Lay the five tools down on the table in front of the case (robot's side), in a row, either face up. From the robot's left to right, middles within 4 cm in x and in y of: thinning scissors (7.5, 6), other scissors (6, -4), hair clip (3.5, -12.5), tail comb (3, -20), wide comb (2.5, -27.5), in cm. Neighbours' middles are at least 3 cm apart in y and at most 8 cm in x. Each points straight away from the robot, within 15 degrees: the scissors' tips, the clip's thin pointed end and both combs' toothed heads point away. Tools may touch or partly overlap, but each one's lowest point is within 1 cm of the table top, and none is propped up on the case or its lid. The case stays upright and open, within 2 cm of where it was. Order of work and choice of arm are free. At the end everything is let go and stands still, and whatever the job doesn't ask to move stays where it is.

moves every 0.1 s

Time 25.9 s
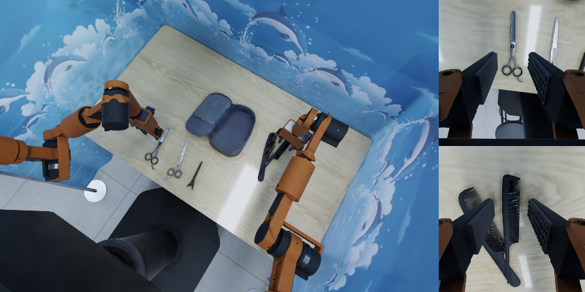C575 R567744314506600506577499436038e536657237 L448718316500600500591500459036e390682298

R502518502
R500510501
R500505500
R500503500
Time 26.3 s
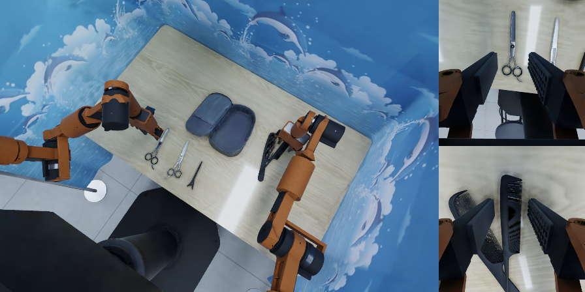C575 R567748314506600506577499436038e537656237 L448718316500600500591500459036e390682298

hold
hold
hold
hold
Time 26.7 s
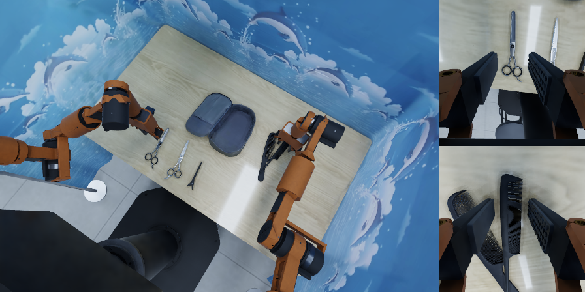C575 R567749314506600506577499436038e537656237 L448718316500600500591500459036e390682298

R500500500500500500461
R500500500500500500461
R501500499500499500474
R500500500500499500477
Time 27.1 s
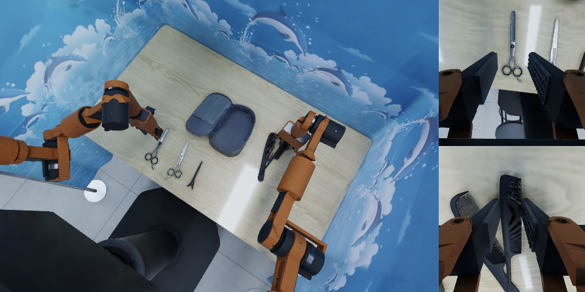C575 R567748315506600506577500436024e537656237 L448718316500600500591500459036e390682298

R500500500500500500477
R500500500500500500477
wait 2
R500495500
R500491500
R497482498
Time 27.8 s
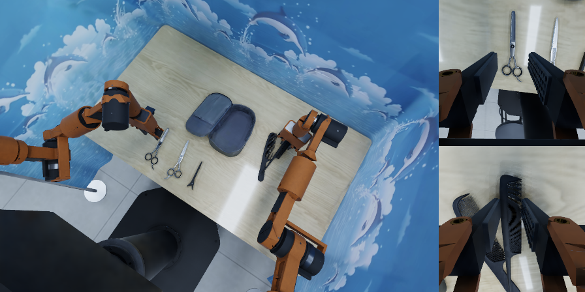C575 R568745315506600507577500436024e536657236 L448718316500600500591500459036e390682298

R494473496
R475480485500497500490
R458491473500495500490
R443499463500494501490
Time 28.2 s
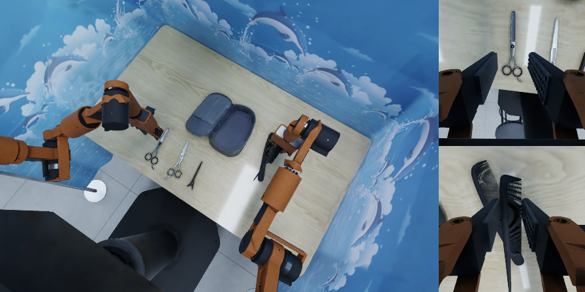C575 R556737307506600508580500439024e525667229 L448718316500600500591500459036e390682298

R435502458499493501490
R432503457499492501490
R434502459500492500490e466528458
R439502471500493500490e478519467
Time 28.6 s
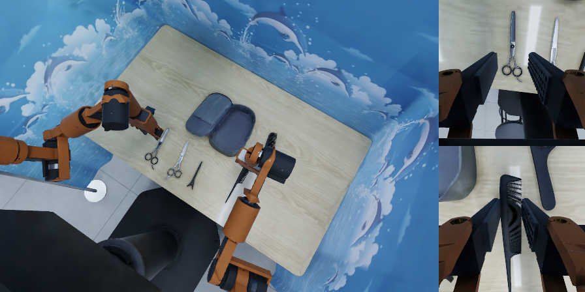C575 R527737290504600508586500449024e507679214 L448718316500600500591500459036e390682298

R445502483500492500490
R457506497499493500490
R466510508499495501490
R481516507500497500490e508503499
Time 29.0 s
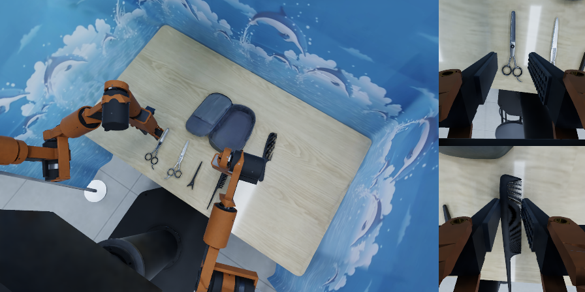C575 R512740288503600507590500456024e500680210 L448718316500600500591500459036e390682298

R493522503e516506494
R501518500
R500511500
R500507500
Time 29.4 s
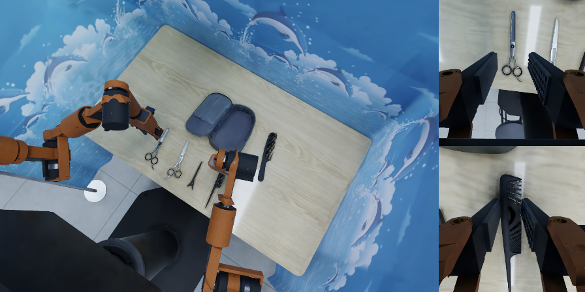C575 R509746290504600508591500458024e504682209 L448718316500600500591500459036e390682298

R500503500e514503499
Re514502499
hold
hold
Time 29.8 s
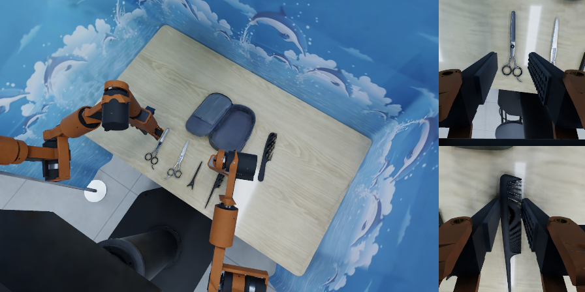C575 R509748290504600508591500458024e507683208 L448718316500600500591500459036e390682298

hold
hold
hold
R500500500500500500514
R500500500500500500514
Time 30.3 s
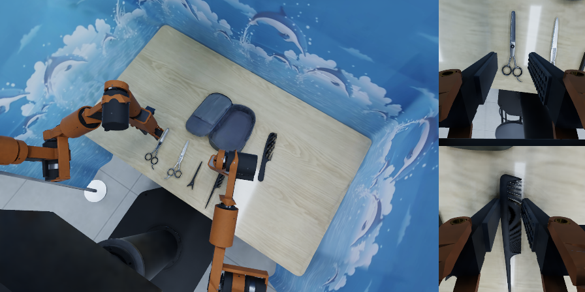C575 R509748290504600508591500458024e507683208 L448718316500600500591500459036e390682298

R500500500500500500513
R500500500500500500505
hold
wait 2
R500495500
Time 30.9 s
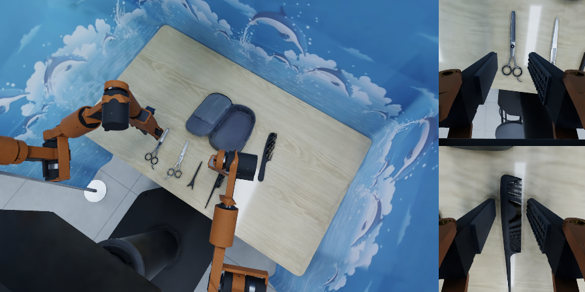C575 R509747289504600508591500458036e507682209 L448718316500600500591500459036e390682298

R500490500
R503472500500499500505
R505456501500499500505e516493515
R523458508499498501500e531489523
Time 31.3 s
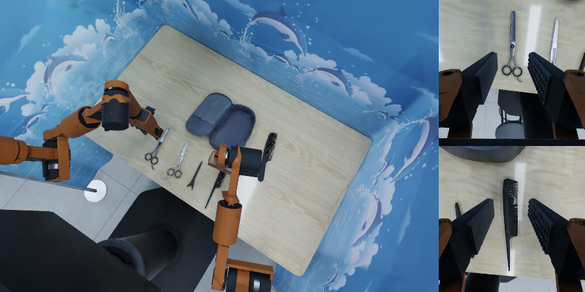C575 R511734290503600507591500459039e512680213 L448718316500600500591500459036e390682298

R541464512498495501500
R555479516497494501500
R562493518497493501500
R560499517497494501500
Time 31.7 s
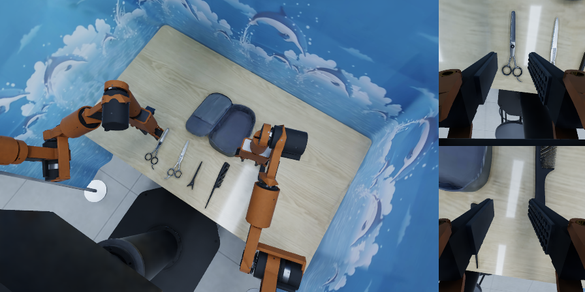C575 R534727296501600502595500469040e528673223 L448718316500600500591500459036e390682298

R555502515497495501500
R535507510498497500500
R518511506
R507509503
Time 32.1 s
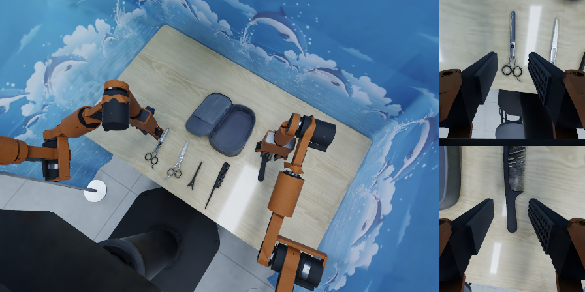C575 R548730300500600500596500472040e537667227 L448718316500600500591500459036e390682298

R502506500
R500503499
hold
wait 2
R499504498
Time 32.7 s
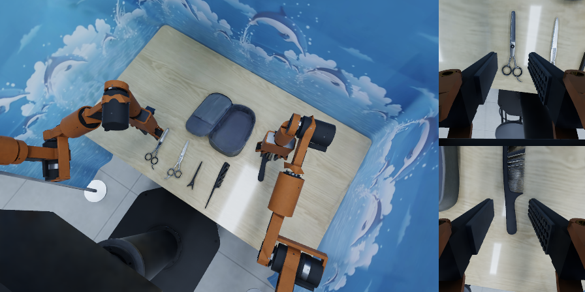C575 R548731300500600500596500472040e537668226 L448718316500600500591500459036e390682298

R498507495500499501500
R496519489
R495530485
R496532489
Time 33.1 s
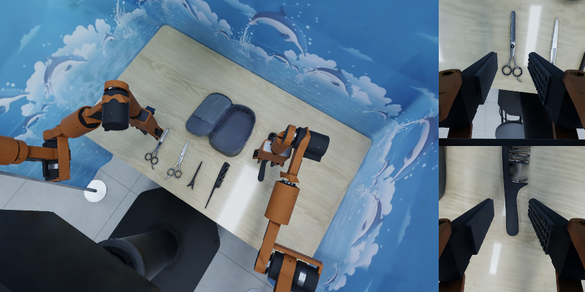C575 R546741296499600500596501473040e536672222 L448718316500600500591500459036e390682298

R499531495
R499521498
R500511499
R500506500
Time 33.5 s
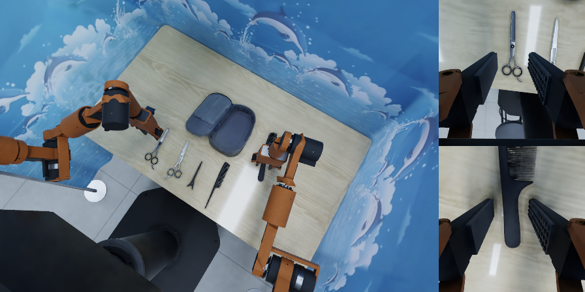C575 R546748295500600500596500473040e535674220 L448718316500600500591500459036e390682298

R500503500
hold
hold
hold
hold
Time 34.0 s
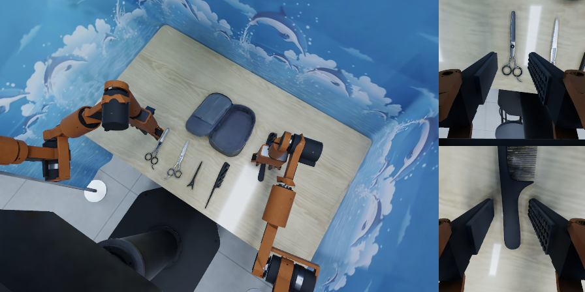C575 R546749295500600500596500473040e535674220 L448718316500600500591500459036e390682298

R500500500500500500460
R500500500500500500460
R500500500500500499473
R500500500500500500483
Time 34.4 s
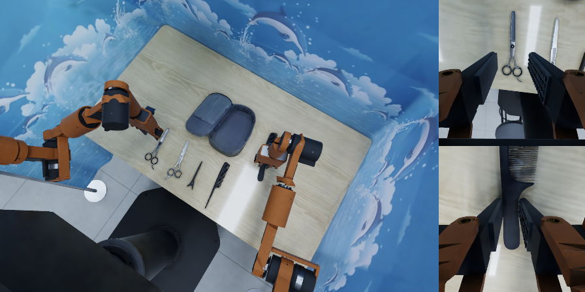C575 R546748296500600500596500473018e535674220 L448718316500600500591500459036e390682298

R500500500500500500483
R500500499500500500483
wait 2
R500496500
R500492500
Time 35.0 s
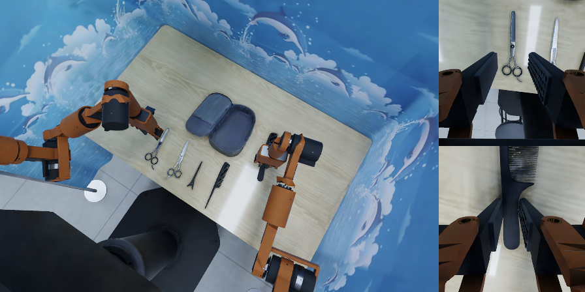C575 R546748295500600500596500473018e535674219 L448718316500600500591500459036e390682298

R499482499
R497473497
R486479485500501500490
R476488473500503500490
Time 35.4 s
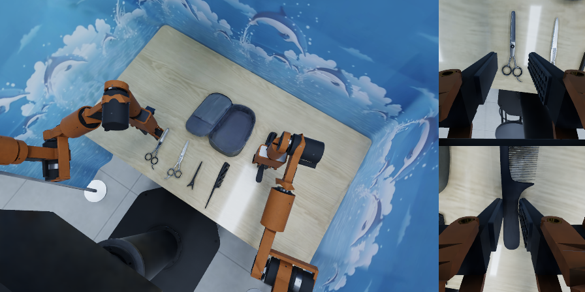C575 R542739291500600501596501472018e533676217 L448718316500600500591500459036e390682298

R466496461500503500490
R459500454500503500490
R456502452499504500490
R456502452499504500490
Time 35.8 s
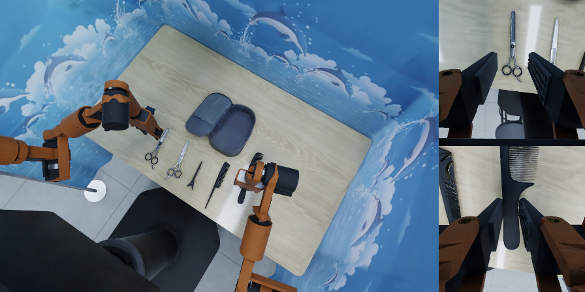C575 R526738272500600500594500466018e523686202 L448718316500600500591500459036e390682298

R463507460500503500490
R471513468
R484518481
R494521492500501501490e489504485
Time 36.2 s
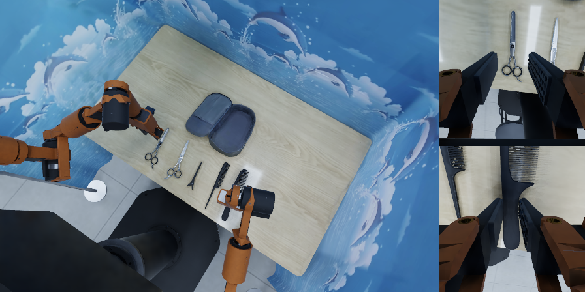C575 R515744260500600500593500464018e514690189 L448718316500600500591500459036e390682298

R498516498e493502492
R500511499
R500506499
hold
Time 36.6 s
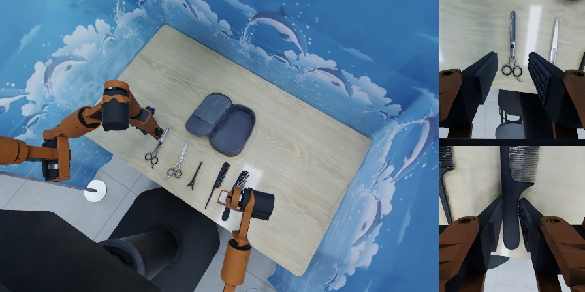C575 R515748260500600499593500463018e513691188 L448718316500600500591500459036e390682298

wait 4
R500500501500500500515
R500500501500500500515
R500500501501500500513
R500500501501500500505
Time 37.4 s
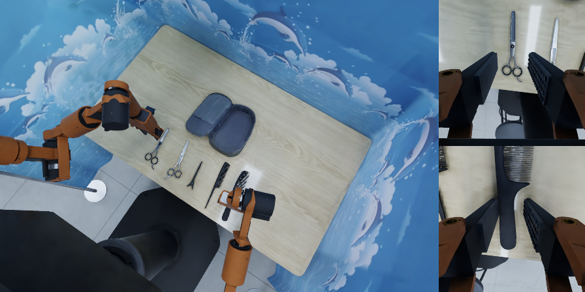C575 R516748259500600499593499463029e513691187 L448718316500600500591500459036e390682298

hold
R499500502
R499500502
R499494501
R499488501
R499468501500500500507
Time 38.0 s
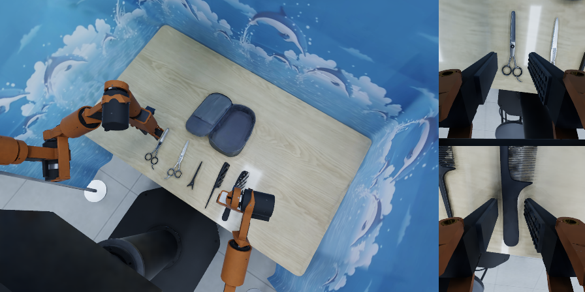C575 R515744259500600500593500463031e513690189 L448718316500600500591500459036e390682298

R500449501500500500507
R500444502501500500505
R500445501
R500463501
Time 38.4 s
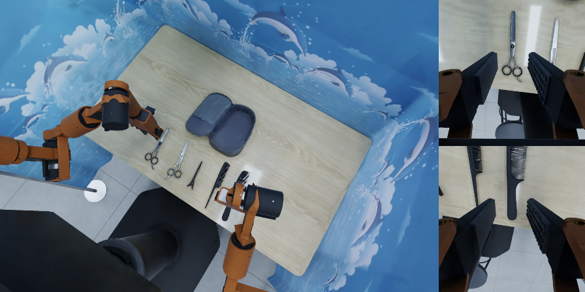C575 R515722260500600500593500463036e515687199 L448718316500600500591500459036e390682298

R500481501
R500493500
R500498501
hold
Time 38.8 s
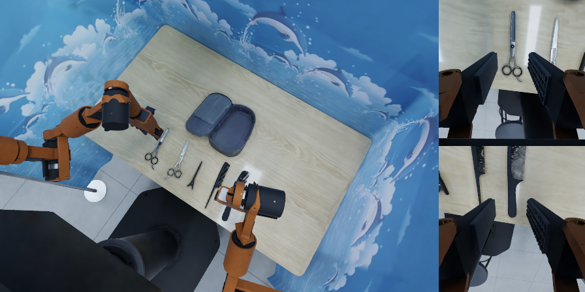C575 R514719260500600500593500463036e516686202 L448718316500600500591500459036e390682298

hold
hold
hold
hold
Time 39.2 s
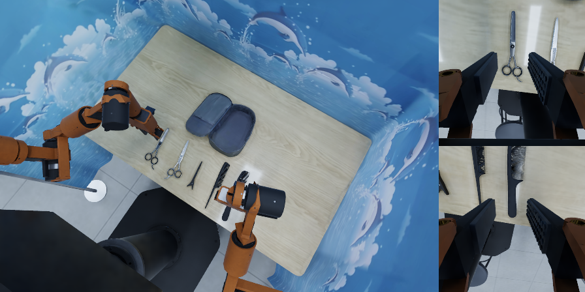C575 R514719260500600500593500463036e516686202 L448718316500600500591500459036e390682298

hold
hold
hold
hold
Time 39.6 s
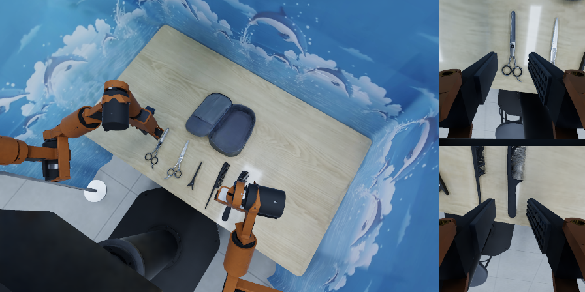C575 R514719260500600500593500463036e516686202 L448718316500600500591500459036e390682298

hold
hold
hold
hold
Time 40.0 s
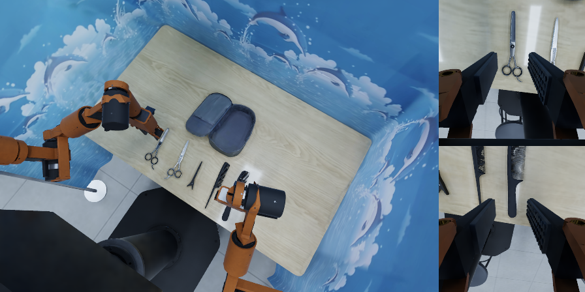C575 R514719260500600500593500463036e516686202 L448718316500600500591500459036e390682298

done
